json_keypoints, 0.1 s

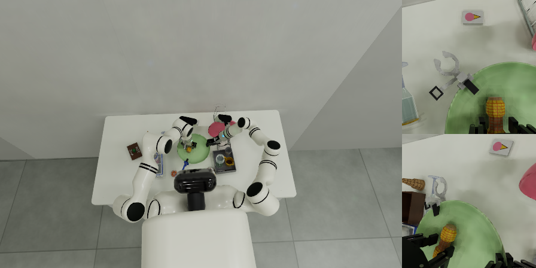R 421 -95 114, 7 56 -82, 15 -82 -55, 5. L 417 18 130, 17 -4 -99, -31 -95 -1, 36. Camera -187 -10 1438, 46 -3 -89, -9 -100 -1
{"right": {"points": [412.8, -162.3, 212.8, 419.6, -84.3, 121.0, 423.4, -105.0, 107.1]}, "left": {"points": [396.7, 22.8, 247.8, 408.0, -8.9, 129.2, 425.3, 44.8, 130.0]}}

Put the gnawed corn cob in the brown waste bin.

{"right": {"points": [412.7, -162.4, 212.7, 419.9, -86.5, 119.5, 422.9, -102.9, 108.5]}, "left": {"points": [397.8, 21.7, 239.3, 409.3, -10.1, 120.7, 426.7, 43.7, 121.5]}}
